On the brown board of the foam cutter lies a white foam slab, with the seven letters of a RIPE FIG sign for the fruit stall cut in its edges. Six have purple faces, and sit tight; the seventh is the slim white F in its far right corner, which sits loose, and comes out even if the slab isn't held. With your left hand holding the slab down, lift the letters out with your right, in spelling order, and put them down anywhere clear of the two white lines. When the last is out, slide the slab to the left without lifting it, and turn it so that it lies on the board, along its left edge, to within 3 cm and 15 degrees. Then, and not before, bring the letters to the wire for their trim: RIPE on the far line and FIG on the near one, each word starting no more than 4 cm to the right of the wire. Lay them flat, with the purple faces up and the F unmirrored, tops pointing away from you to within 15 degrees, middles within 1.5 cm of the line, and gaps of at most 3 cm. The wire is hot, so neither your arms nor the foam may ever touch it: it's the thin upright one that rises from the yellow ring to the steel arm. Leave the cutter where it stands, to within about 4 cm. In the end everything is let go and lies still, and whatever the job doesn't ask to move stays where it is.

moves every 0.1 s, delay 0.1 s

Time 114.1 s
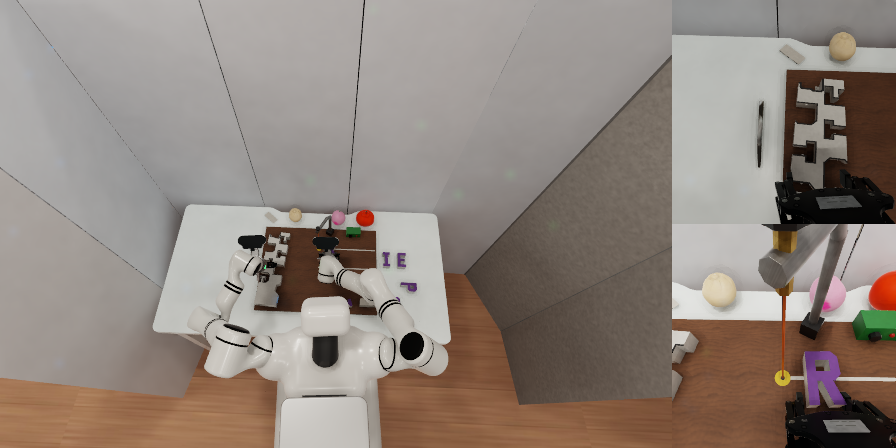C562 R495857402502584554600500497050e530759328 L431840381499594535600500503061e406774307

hold
R502482500
R503465499
R521469501
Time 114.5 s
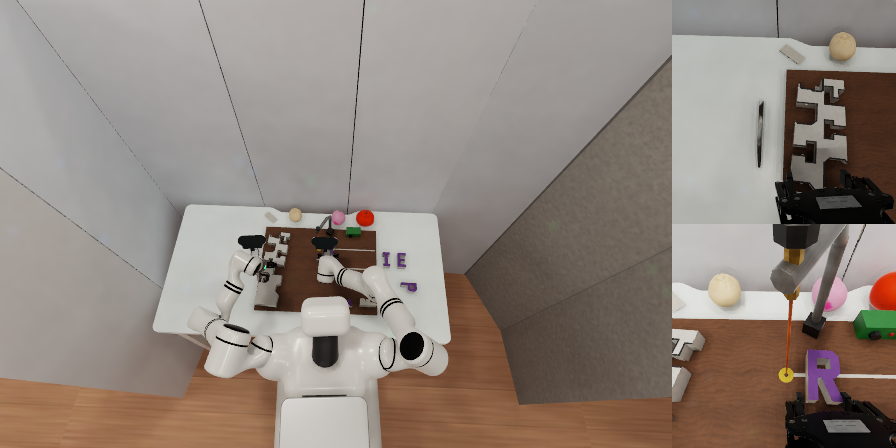C562 R494855400501584553600500497050e532757330 L431840381499594535600500503061e406774307

R534482498
R540495493499502499500
R539499492
R539500491
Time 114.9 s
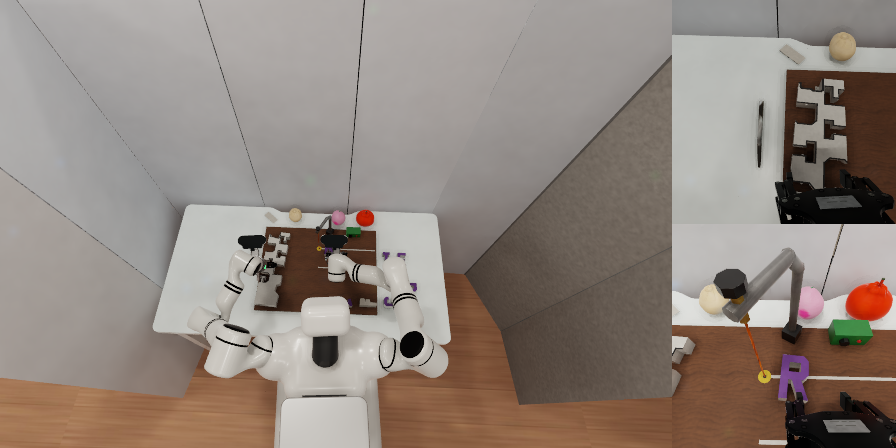C562 R504847398501585553600500498050e548753336 L431840381499594535600500503061e406774307

R539501491
R539501491499501500500
R539501490
R539500491e536504487
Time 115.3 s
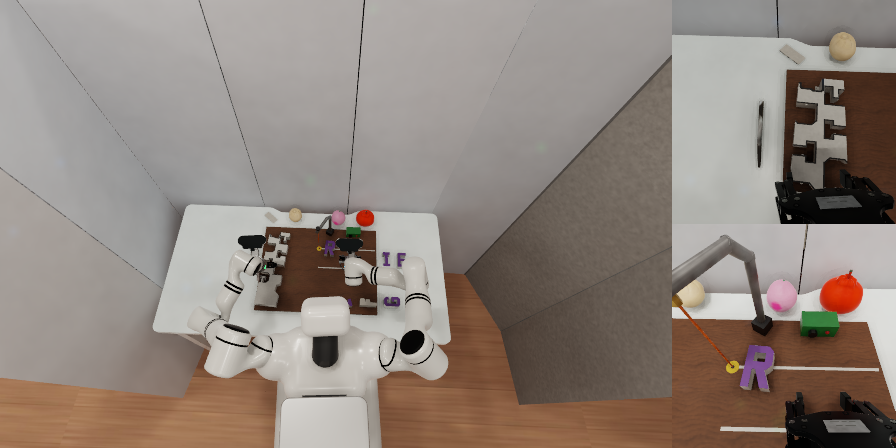C562 R518847393501585552600500498050e563753335 L431840381499594535600500503061e406774307

R538501490e535505484
R540503488499502499500
R539502489
R537500490
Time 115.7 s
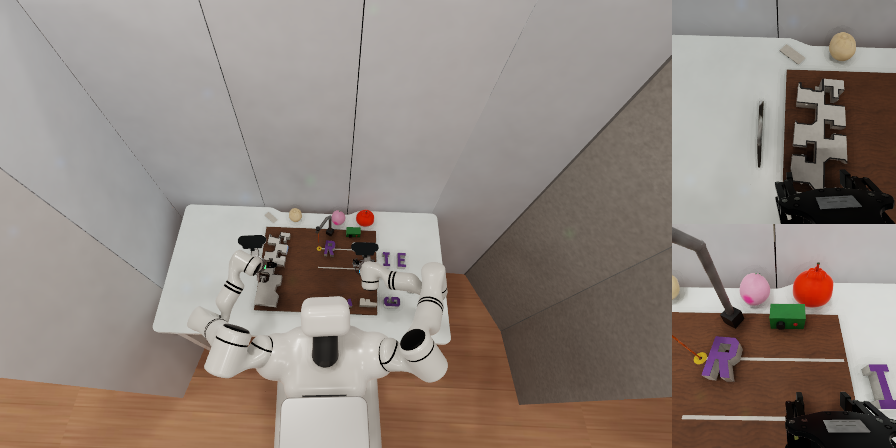C562 R532848389501586552600500497050e576753330 L431840381499594535600500503061e406774307

R537501489499501500500e530499480
R524501494e519503485
R523501494
R521500493
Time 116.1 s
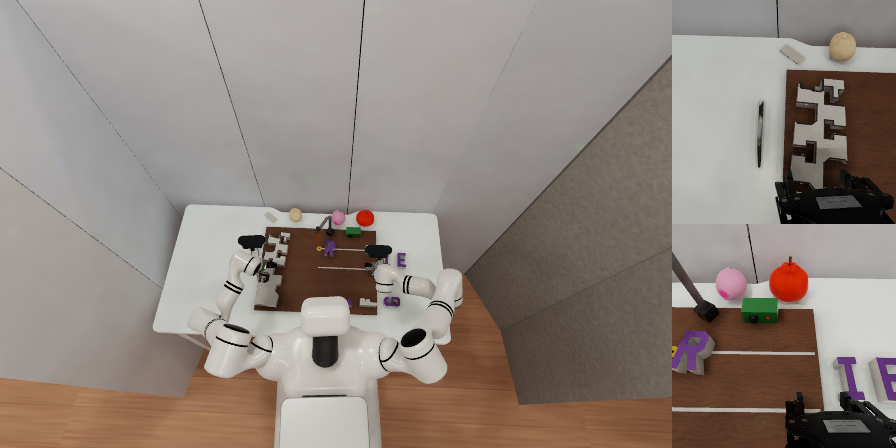C562 R543848387502586551600500497050e585753325 L431840381499594535600500503061e406774307

R525501493
R515501496
R512500496
R512500496
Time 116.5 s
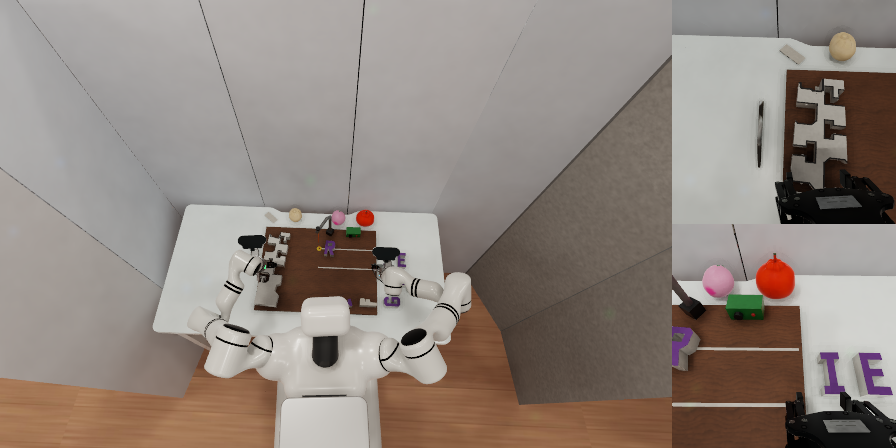C562 R549849385502586551600500496050e591751321 L431840381499594535600500503061e406774307

R514501496
R511500497
R509500497499501500500
R509500497
